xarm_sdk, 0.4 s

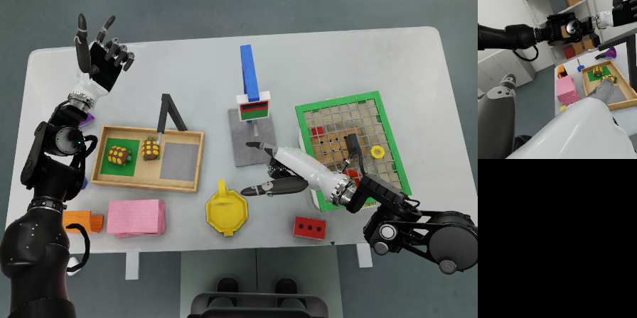R 328 5 182, -12 96 -26, 91 0 -41, 95, tips 63 63 225, 69 180 210, 11 109 168, -6 123 161, -22 138 155. L 639 285 235, 62 -51 60, 63 -14 -77, 94, tips -70 60 227, -75 178 213, -16 105 170, 1 120 164, 17 134 159. Camera 160 -10 869, 29 5 -96, 1 -100 -5
right.set_servo_cartesian([328.1, 5.0, 181.6, -122.5, -60.5, 36.2])
right.set_gripper_position(850)
right.move_thumb(62.6, 62.7, 225.0)
right.move_index(68.6, 180.5, 209.7)
right.move_middle(10.8, 109.2, 167.9)
right.move_ring(-5.8, 123.4, 161.1)
right.move_little(-22.4, 137.7, 155.3)
left.set_servo_cartesian([639.4, 284.8, 234.7, -52.1, 13.6, -119.3])
left.set_gripper_position(850)
left.move_thumb(-70.2, 60.4, 227.5)
left.move_index(-75.4, 178.4, 213.1)
left.move_middle(-15.7, 105.2, 169.9)
left.move_ring(0.8, 120.2, 164.3)
left.move_little(17.5, 134.2, 158.6)

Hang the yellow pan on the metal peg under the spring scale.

right.set_servo_cartesian([310.0, 25.7, 179.1, -119.2, -58.3, 32.7])
